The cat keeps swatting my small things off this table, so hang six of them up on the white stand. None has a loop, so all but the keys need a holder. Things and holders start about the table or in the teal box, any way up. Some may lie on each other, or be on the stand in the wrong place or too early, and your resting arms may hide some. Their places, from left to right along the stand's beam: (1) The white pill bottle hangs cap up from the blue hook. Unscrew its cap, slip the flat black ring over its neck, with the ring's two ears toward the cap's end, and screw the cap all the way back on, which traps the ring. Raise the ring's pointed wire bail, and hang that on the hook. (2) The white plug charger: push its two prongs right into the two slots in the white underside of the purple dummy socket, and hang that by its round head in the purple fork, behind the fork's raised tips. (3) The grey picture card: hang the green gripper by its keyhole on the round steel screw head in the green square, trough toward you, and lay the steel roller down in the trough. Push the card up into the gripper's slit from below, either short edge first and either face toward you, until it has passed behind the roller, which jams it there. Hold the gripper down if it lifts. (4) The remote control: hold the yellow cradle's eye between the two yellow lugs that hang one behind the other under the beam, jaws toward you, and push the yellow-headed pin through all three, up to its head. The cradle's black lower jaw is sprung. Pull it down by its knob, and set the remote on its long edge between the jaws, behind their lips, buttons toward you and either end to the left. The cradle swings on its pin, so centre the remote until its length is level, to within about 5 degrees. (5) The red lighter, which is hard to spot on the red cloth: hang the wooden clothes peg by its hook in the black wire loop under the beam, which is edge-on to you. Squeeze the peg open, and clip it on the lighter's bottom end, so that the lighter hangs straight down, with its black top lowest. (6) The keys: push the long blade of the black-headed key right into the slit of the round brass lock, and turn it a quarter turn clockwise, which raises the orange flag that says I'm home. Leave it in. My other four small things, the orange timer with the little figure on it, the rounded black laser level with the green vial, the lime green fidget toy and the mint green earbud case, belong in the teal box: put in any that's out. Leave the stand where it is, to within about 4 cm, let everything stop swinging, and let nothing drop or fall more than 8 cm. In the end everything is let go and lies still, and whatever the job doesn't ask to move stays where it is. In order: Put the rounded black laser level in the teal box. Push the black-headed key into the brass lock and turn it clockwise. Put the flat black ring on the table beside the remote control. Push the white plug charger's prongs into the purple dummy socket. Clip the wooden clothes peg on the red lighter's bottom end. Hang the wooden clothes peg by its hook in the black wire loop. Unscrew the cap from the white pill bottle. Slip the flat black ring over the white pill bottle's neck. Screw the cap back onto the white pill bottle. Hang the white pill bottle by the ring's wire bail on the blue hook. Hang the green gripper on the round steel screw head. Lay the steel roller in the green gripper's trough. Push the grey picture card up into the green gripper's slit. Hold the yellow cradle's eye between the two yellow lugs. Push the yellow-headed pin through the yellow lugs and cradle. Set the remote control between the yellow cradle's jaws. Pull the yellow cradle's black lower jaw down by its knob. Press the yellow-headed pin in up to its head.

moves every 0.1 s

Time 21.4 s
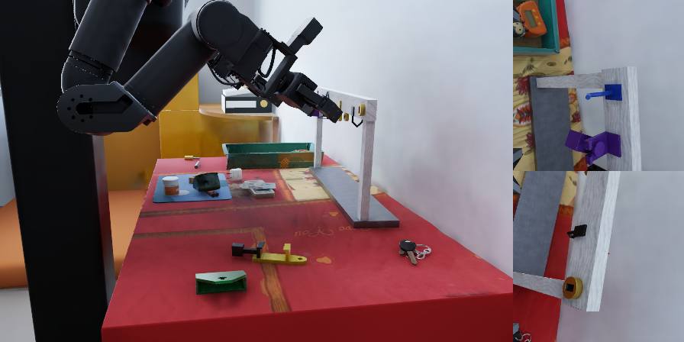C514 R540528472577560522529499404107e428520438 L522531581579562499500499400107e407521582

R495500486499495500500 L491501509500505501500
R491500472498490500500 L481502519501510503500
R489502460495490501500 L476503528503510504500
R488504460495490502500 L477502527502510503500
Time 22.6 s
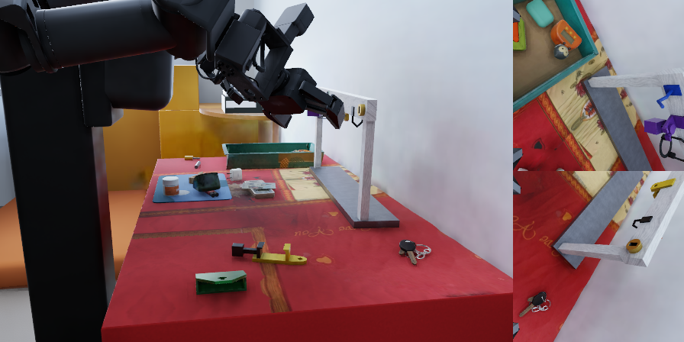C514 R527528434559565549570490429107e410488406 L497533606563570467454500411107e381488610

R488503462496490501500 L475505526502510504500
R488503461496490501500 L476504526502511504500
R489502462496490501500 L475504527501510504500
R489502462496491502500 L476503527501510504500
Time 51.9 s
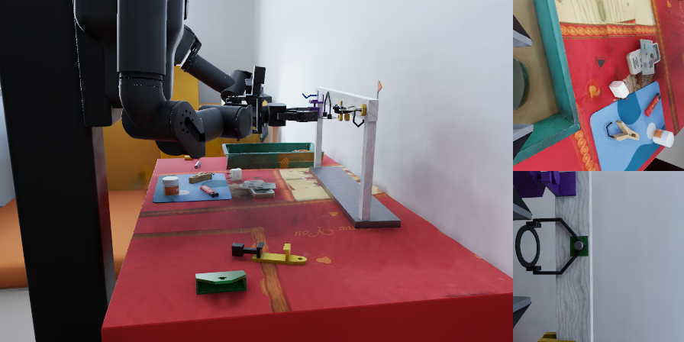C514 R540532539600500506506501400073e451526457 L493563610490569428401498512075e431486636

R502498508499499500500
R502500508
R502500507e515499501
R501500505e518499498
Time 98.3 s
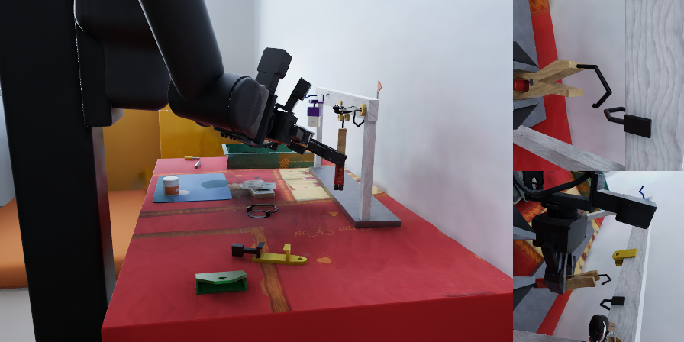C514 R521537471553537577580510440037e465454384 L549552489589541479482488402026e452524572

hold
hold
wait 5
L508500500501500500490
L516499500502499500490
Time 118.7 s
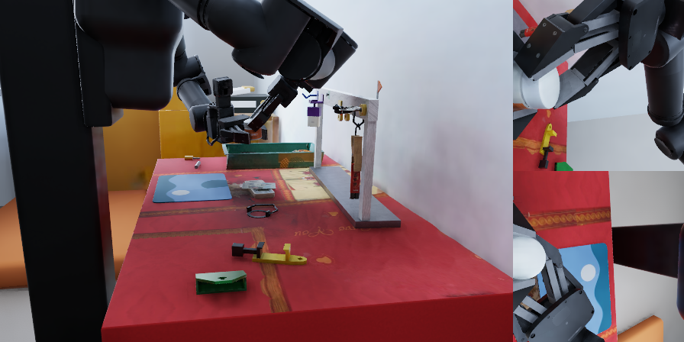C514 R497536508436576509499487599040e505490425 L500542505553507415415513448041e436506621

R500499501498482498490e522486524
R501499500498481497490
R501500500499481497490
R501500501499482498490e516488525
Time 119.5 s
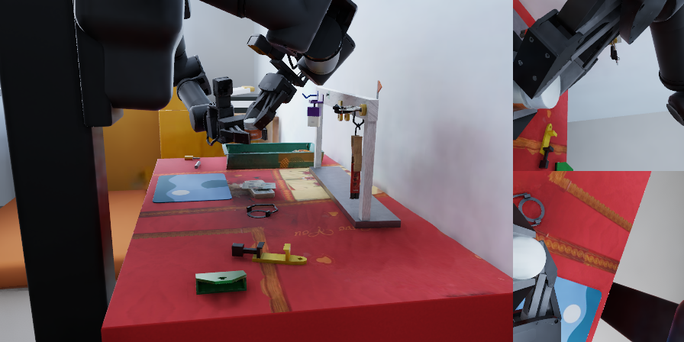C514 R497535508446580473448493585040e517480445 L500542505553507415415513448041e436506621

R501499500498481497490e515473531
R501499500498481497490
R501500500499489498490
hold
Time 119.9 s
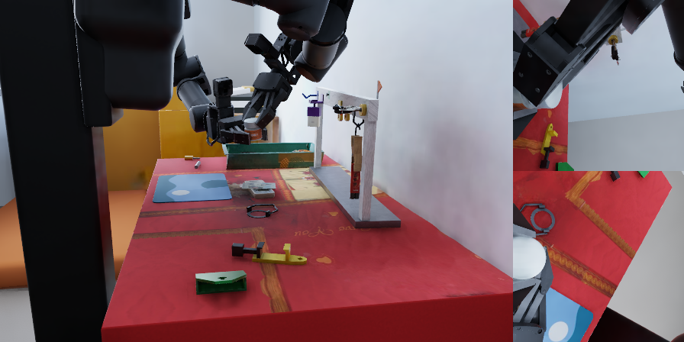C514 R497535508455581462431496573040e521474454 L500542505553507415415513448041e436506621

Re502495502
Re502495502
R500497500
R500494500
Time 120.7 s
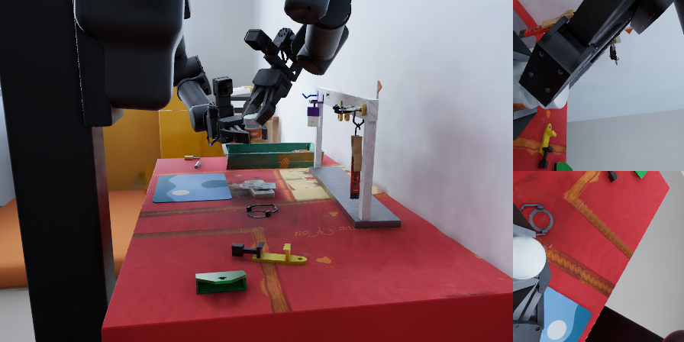C514 R496533508455581462432495573040e523466456 L500541505553507415415513448041e436506621

R500493500e504480506
R501496499e504477508
R502494498
R502494497
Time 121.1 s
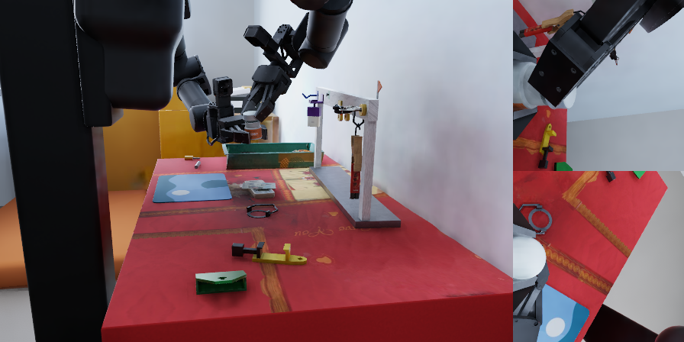C514 R496531508454581463432495573040e524460457 L500541505553507415415513448041e436506621

R501493498e502483504
R501496498e502482506
R503499498
R502500498
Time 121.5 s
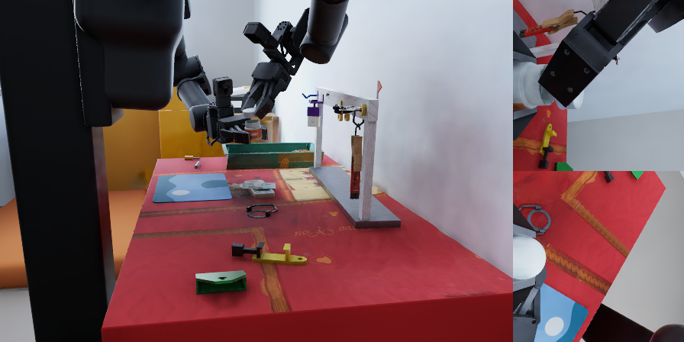C514 R496529507454581462432495573040e525456459 L500541505553507415415513448041e436506621

hold
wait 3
L497499515
L494498529
L492499533
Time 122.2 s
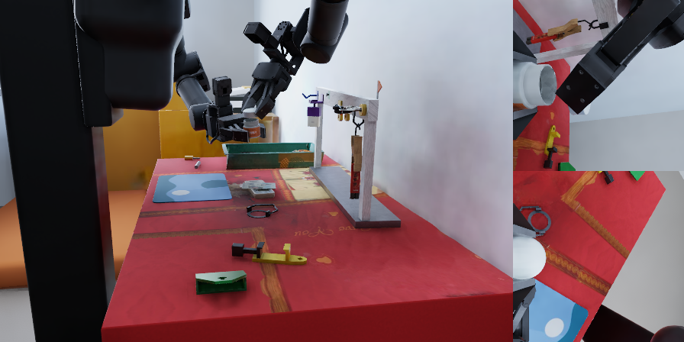C514 R496529507455581462431496573040e525455459 L499541512553507415416513448041e434502625

L492497532
Re500492505 L492497534
Re500492506 L492498532
R494513498498505501490 L492500531
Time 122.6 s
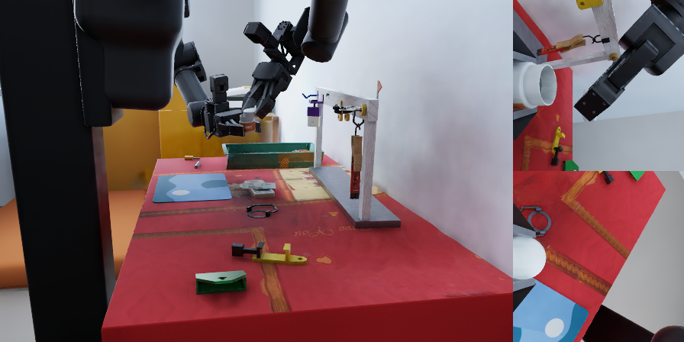C514 R496529507455581462432496573040e525453460 L496540524553506415416513448041e431495631

R485526497498510502490 L492499531
R480533495497511503490 L493499532
R485521496498506503490 L495500521
R485522496498506502490e496523489 L498501508
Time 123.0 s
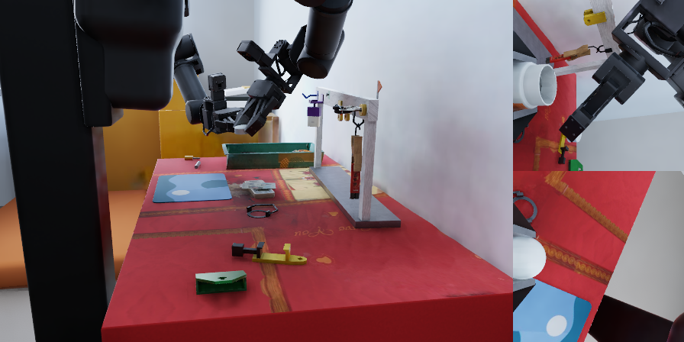C514 R491540506448578466443497582040e524461457 L494540535553507415416513448041e429488635

R483528497499509502490e495528486
R477532496499511504490
R485521498499507503490
R485521497498507502490
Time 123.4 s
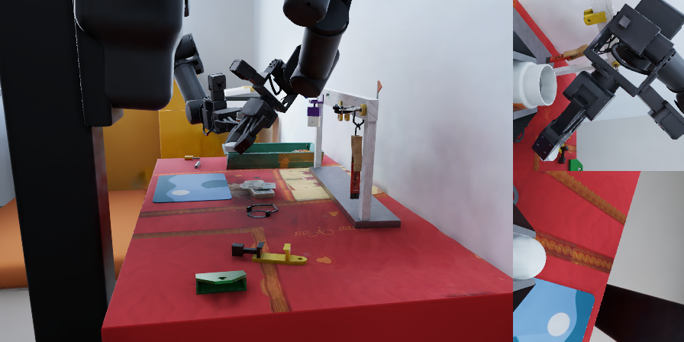C514 R485550505442576472454497589040e522469452 L494540536553507415415513448041e429488635

R483528498498510502490
R479532494497510503490e490528487
R485522496498507502490e491522490
R485521498499507503490
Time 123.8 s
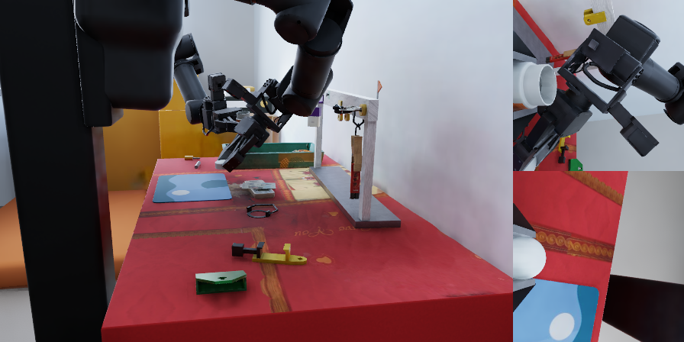C514 R479561504437574478465498594040e519477448 L494540536553507415415513448041e429488635

R484527499499509503490
R481530496498510503490
R486521496498507502490
R492518497499503501490
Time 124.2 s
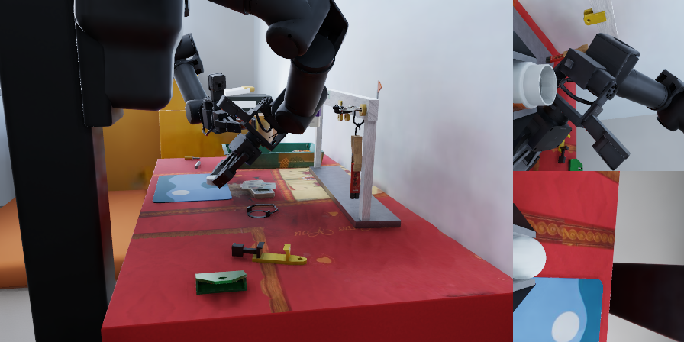C514 R474570503433572484476499597040e516483447 L494540536553507415415513448041e429488635

R496519499
R495517500
R496514500499501501490
R496511500e493512500
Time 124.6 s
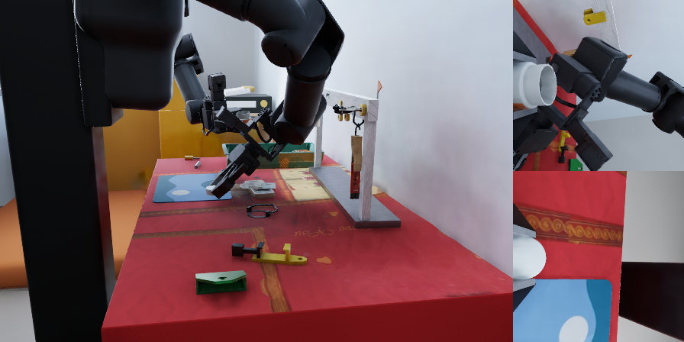C514 R473577503432572484477500597040e515487449 L494540536553507415415513448041e429488635

R497509500e494510498
R497506501
R498506500
R498506501
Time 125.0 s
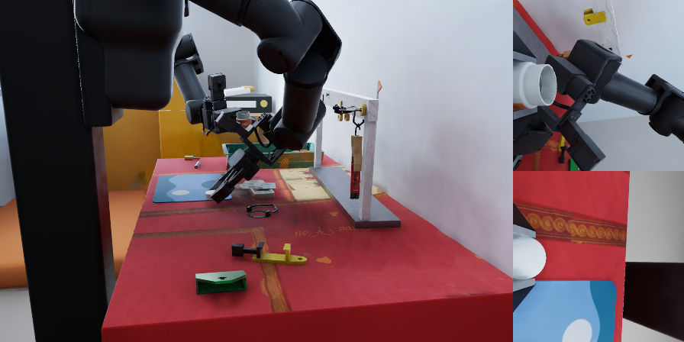C514 R473579503432572484477500597040e513490449 L494540536553507415415513448041e429488635

R498506501
R498507501
R497505500
R497503500
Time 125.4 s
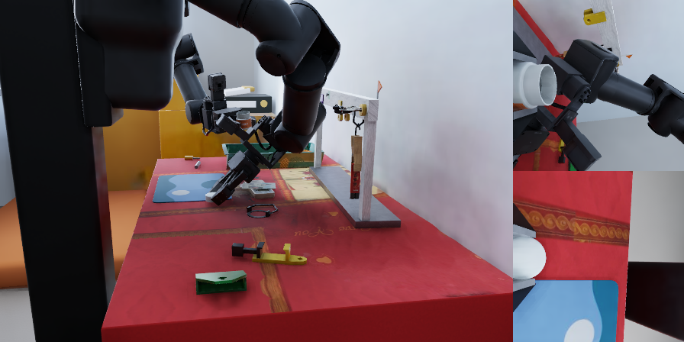C514 R473580503432571484477500597040e513491450 L494540536553507415415513448041e429488635

R498503499
R498503499
R498503499
R498503499
R498503499
R498503499
R498503499
R498503499500501500514
R498503499500501500514
R498503499500500500512
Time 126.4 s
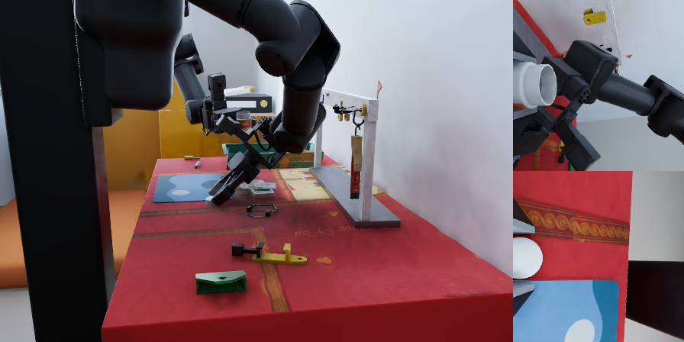C514 R473581503432571485478500597051e513491449 L494540536553507415415513448041e429488635

R498502500
R498502500
R498501500
R499501500
R501488500
R503474501
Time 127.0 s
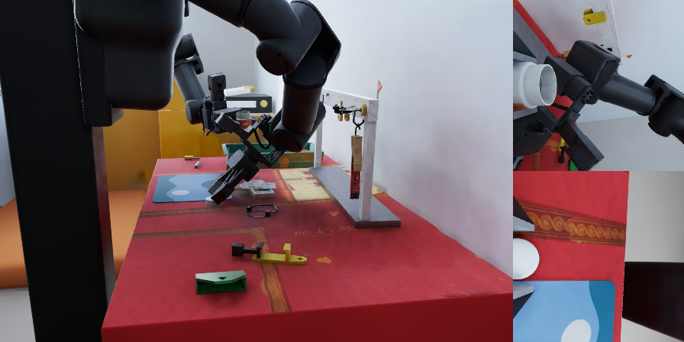C514 R472578503431571484477500597053e513489448 L494540536553507415415513448041e429488635

R509464500502498497500
R512460498503495495500
R516460493505490493507
R520463489507487490507
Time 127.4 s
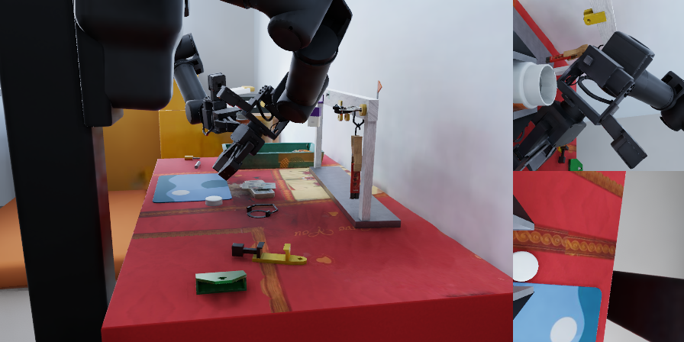C514 R478563500439577481467498594057e518479442 L494540536553507415415513448041e429488635

R522470488508486489514e504476482
R522476488508485489510e502481483
R520486489508486489513
R521492489508486489508
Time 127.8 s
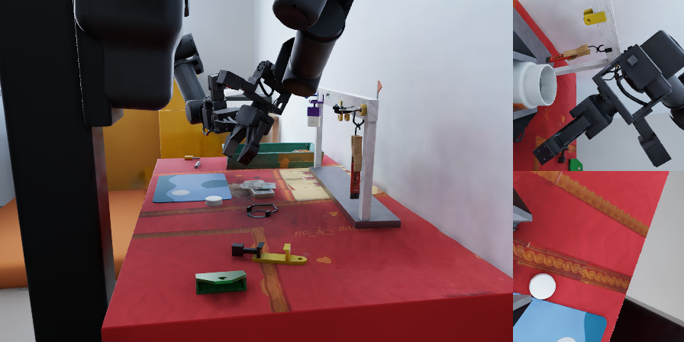C514 R487555495457588479447495585072e519471436 L494540536553507415415513448041e429488635

R520502488508486489511
R520510488507486489507
R518518488507486490508
R516520490506488492505
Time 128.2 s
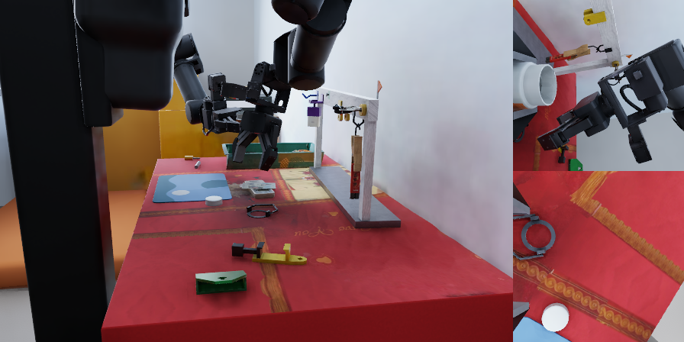C514 R496560489476595482430496571082e518469433 L494540536553507415415513448041e429488635

R509516492504492495500
R506514495503494496507
R505514496503495497507
R503513497502496498505
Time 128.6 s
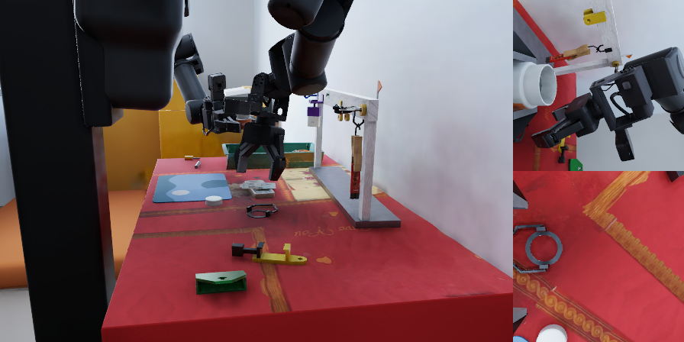C514 R499566487484597484423498564090e517471431 L494540536553507415415513448041e429488635

R503511497502497498500
R502509498502497498500
R501507498
R500506499501498499500
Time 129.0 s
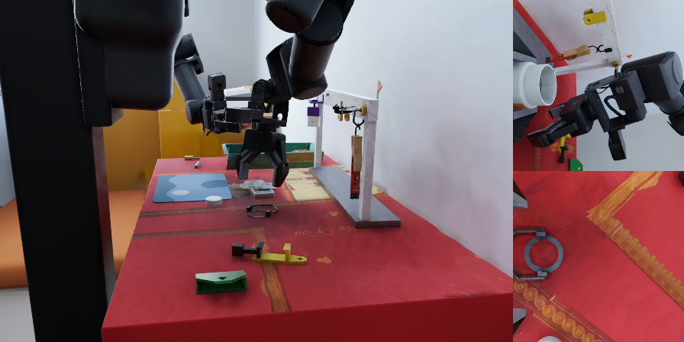C514 R501569486488598485421499561090e516473431 L494540536553507415415513448041e429488635

R502507499
R501506499501498499500
R501506499
R499504499
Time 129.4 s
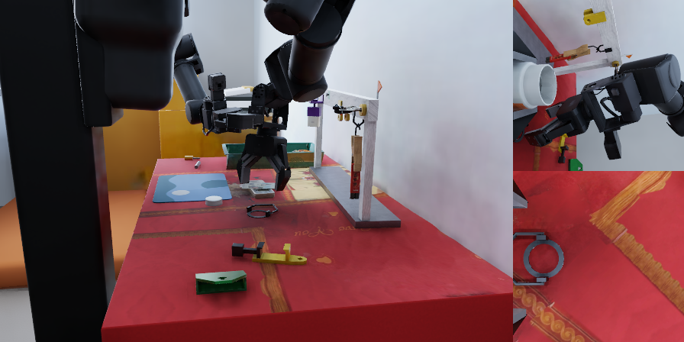C514 R502571486490598486420500560090e516474430 L494540536553507415415513448041e429488635

R499502500
hold
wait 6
R499510498501499500500
R498518497
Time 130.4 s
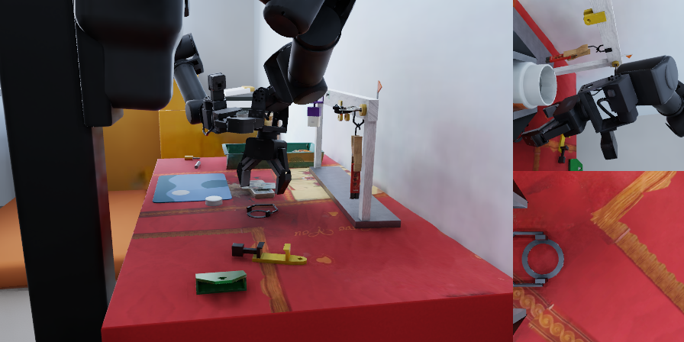C514 R502574485490599487419499559090e516475431 L494539536553507415415513448041e429488635

R496516496
R497513498
R499512498
R498511498
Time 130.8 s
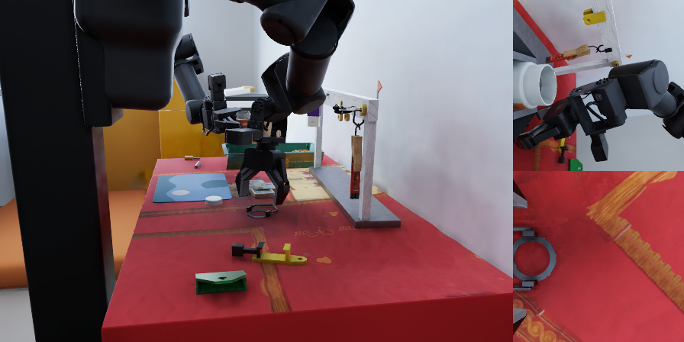C514 R501580485490599487419499559090e515478431 L494539536553507415415513448041e429488635

R498509498
R499507498499499500500
R499506498
R498506499
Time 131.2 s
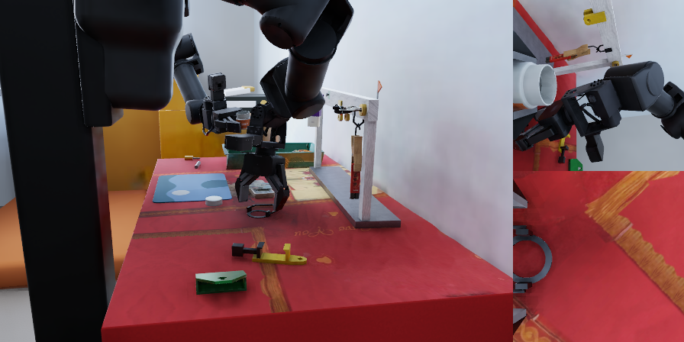C514 R501582484490599486419500558090e514479432 L494539536553507415415513448041e429488635

R498507498
R499506499
R499503499500500500460
R499501499500500500460
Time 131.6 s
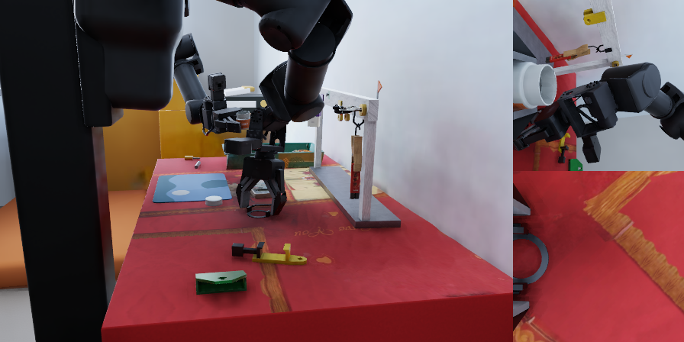C514 R501584484490599486419500558073e514480433 L494539536553507415415513448041e429488635

R499500499500500500460
R499500499500501500460
R499500499500501500460
R499500499500500500460
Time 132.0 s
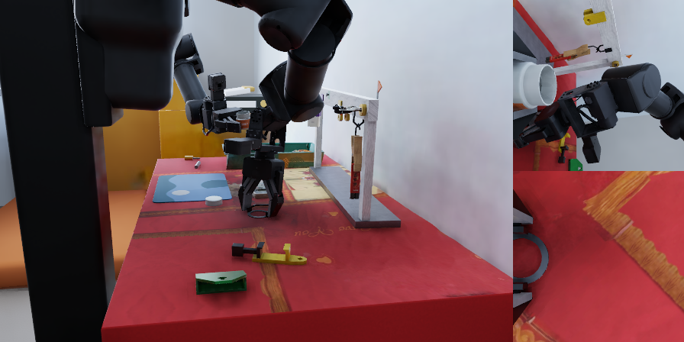C514 R501584484490599486419500559066e514480432 L494539536553507415415513448041e429488634

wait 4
R500486500 L507500494499493498490
R500471500 L515499489499486496490
R504476502 L509499489498491498490
R501476506501502499490 L509504490498492498490
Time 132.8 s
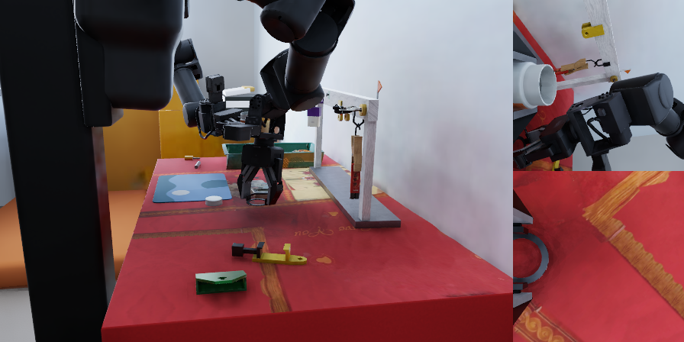C514 R500576484489598486419500559066e515476430 L498540532564503424424515437041e428493632

R495470509501503499490 L513510490499488497490
R496469511502503498490 L511511489499489498490
R494471514503504498490 L511516491500490498490
R491471518503506498490 L512522491500490497490
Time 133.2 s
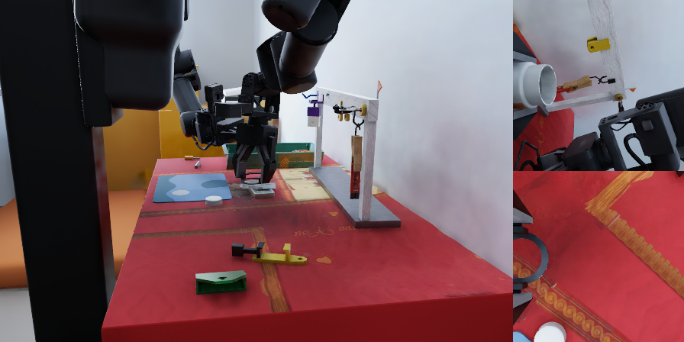C514 R496564489490599489423500564066e515472427 L503545529576500435436518425041e428501625

R489471520503507498490 L512525490499489497490
R493481513502504499490 L508516494499493498490
R496482515502504499490 L507519494500494499490
R497477522503508498490 L511527494500491498490
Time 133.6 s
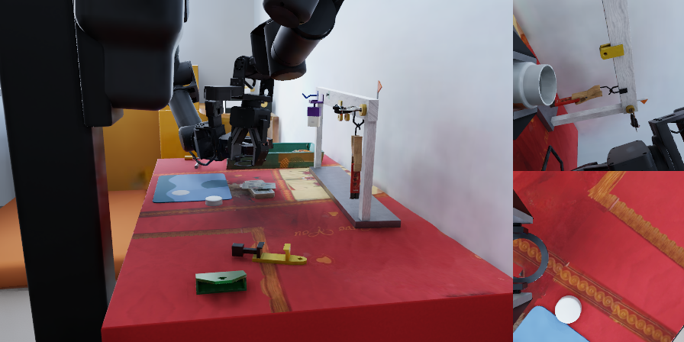C514 R493555495491599492429499571066e515471427 L507553526583496445446519418041e428510616

R496473527504508498490 L511531490499490498490
R497482517503505498490 L507521494500493499490
R502486520503506498490e501503505 L502509498e496507489
R506484527504509498490 L501502501
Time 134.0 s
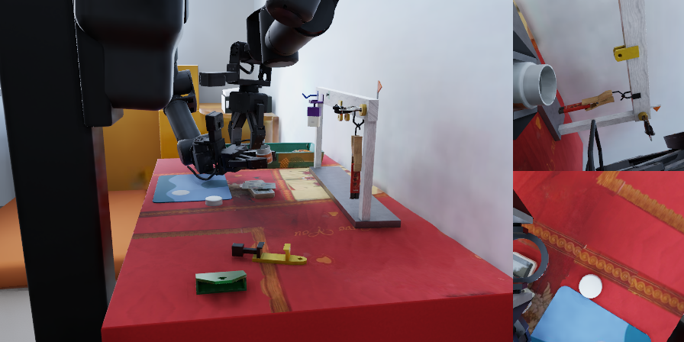C514 R493548504494600498437498578066e516470429 L509560524587495451453519414041e428516607

R506482533505510498490
R503489521503506498490
R508495520502505499490
R514499524502507499490
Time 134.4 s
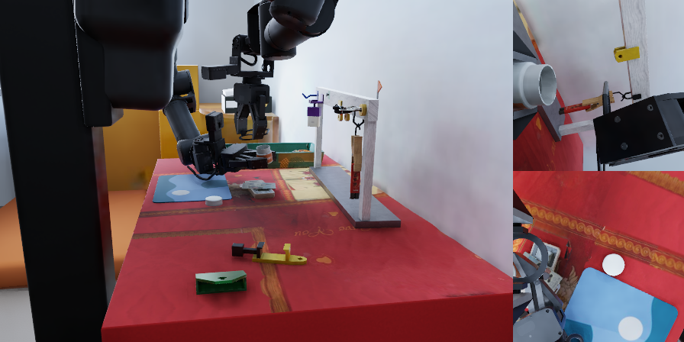C514 R496544514496600502446496584066e518471433 L509560524587495451453519414041e428516607

R517499526503507498490
R512499521503506499490
R507499512502504499490
R505504507
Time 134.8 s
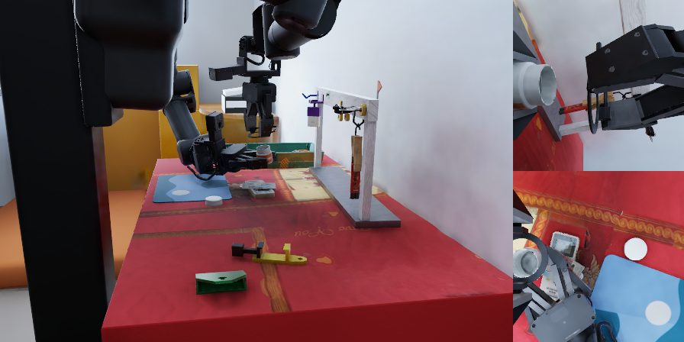C514 R500544521498600506452494587066e519472437 L509560524587495451453519414041e428516607

R505509506
R504510506500501500490
R503508505
R503506504500501500490
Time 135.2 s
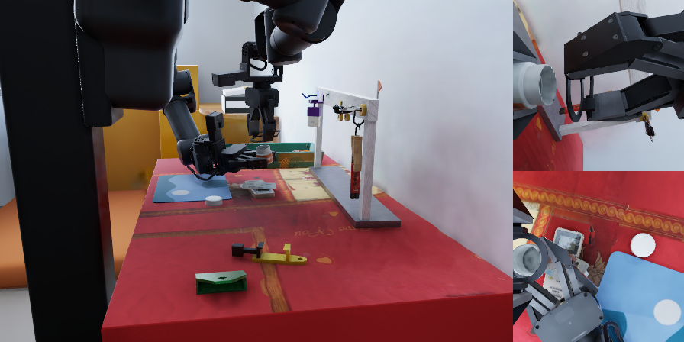C514 R502547523498600506453494588066e519474439 L509560524587495451453519414041e428516607

R503505503
R502505503500501500490
R502506503
R502506503
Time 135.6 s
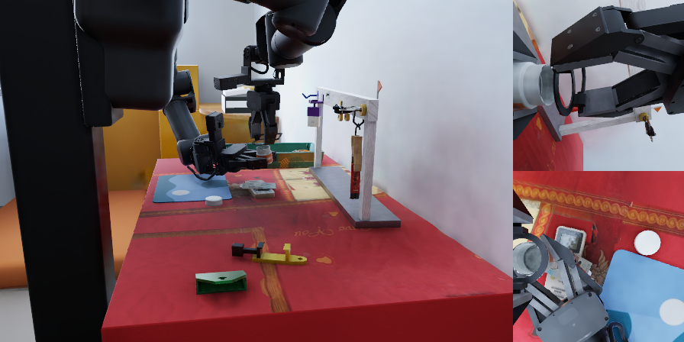C514 R503549524498600506454494588066e519475440 L509560524587495451453519414041e428516607

R501504502500501500490
hold
hold
hold
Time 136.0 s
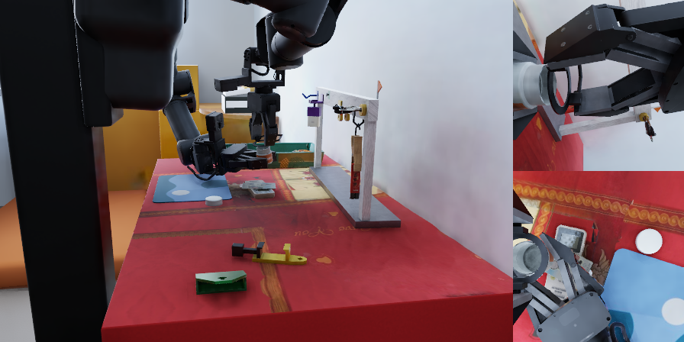C514 R503550525499600506455494589066e519475441 L509560524587495451453519414041e428516607

hold
R500502500
R501505501501499500490
R501504501
R501503500
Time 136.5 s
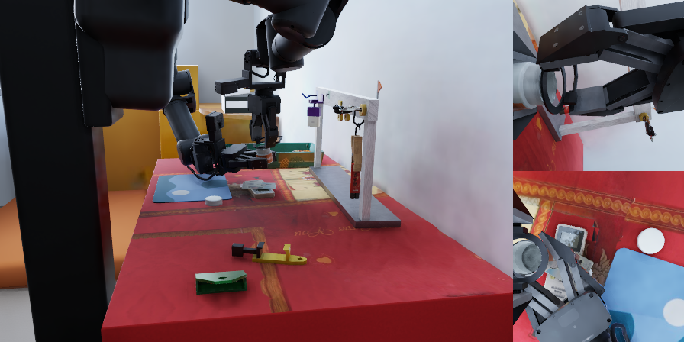C514 R503551525499600507454493588066e519475441 L509560524587495451453519414041e428516607

R500503500
R500504500
R501504500
R501503500
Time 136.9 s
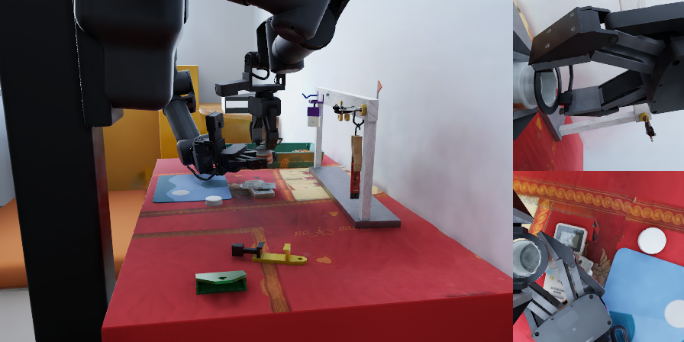C514 R504553525499600507454493588066e519476441 L509560524587495451453519414041e428516607

R501503500
R500503501
R500504501
R501505501
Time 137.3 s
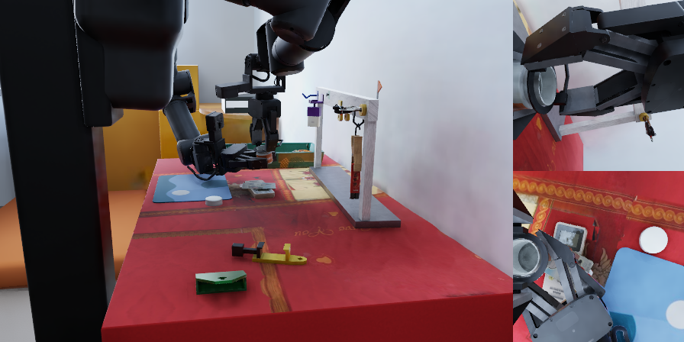C514 R504554525499600507454493588066e518476442 L509560524587495451453519414041e428516607

R501506500
R501506500
R500504500
hold
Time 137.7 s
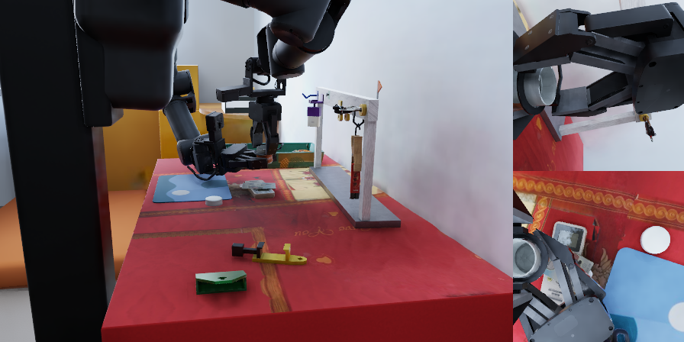C514 R504556526499600507454493588066e518477442 L509560524587495451453519414041e428516607

hold
hold
R500500500500499500514
R500500500500499500513
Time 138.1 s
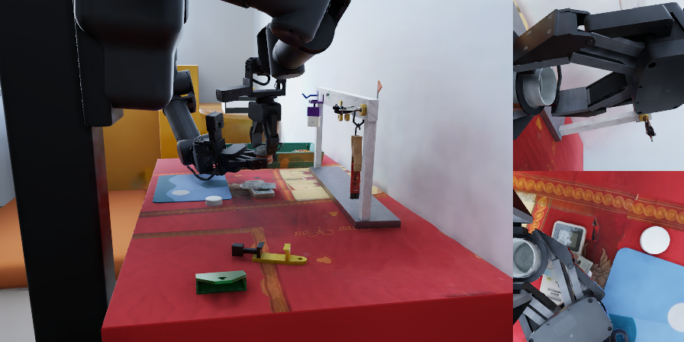C514 R504556526498600507453493588067e518477442 L509560524587495451453519414041e428516607

R501500500500500500511
hold
hold
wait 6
R498486498
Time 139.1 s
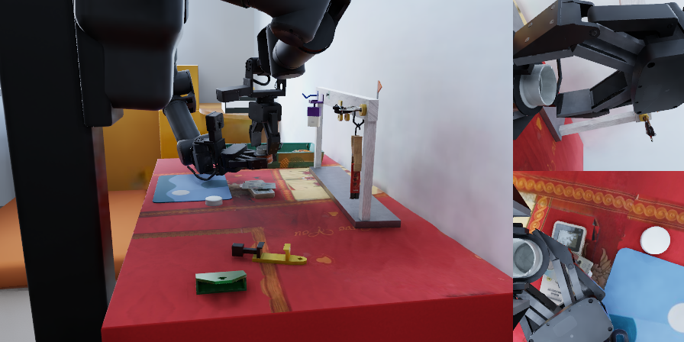C514 R504555525498600507453493588078e518477442 L509560524587495451453519414041e428516607

R496473497
R500477495500493499500
R504489491500485498500
R505500489499483498500
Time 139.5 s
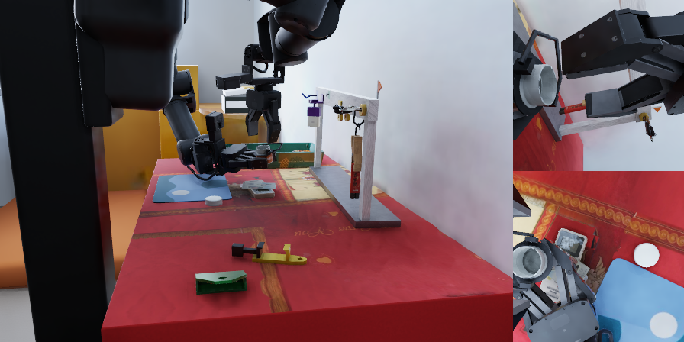C514 R503548522498600506441494581078e520472441 L509560524587495451453519414041e428516607

R504505488499482498500
R497509488499481499495
R493511487498482499495
R486514486498482499494 L500487508
